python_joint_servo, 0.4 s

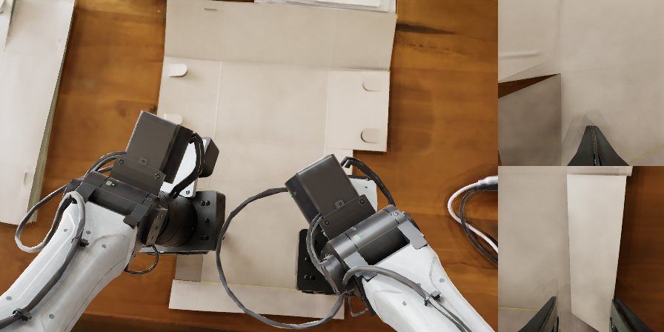R joints 34 92 52 -48 -5 35, 212 -71 29, -2 8 -100, -2 -100 -8, 35. L joints -19 96 47 -32 26 -23, 249 66 16, -1 -47 -88, 3 -88 47, 0. Camera 153 21 951, 19 1 -98, 5 -100 0
right.servo_j([0.594, 1.611, 0.914, -0.842, -0.079, 0.609])
right.gripper.move(0.035)
left.servo_j([-0.328, 1.667, 0.820, -0.562, 0.457, -0.396])
left.gripper.move(0.000)

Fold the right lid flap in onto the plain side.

right.servo_j([0.642, 1.630, 0.941, -0.780, -0.140, 0.659])
right.gripper.move(0.030)
left.servo_j([-0.326, 1.682, 0.805, -0.547, 0.415, -0.388])
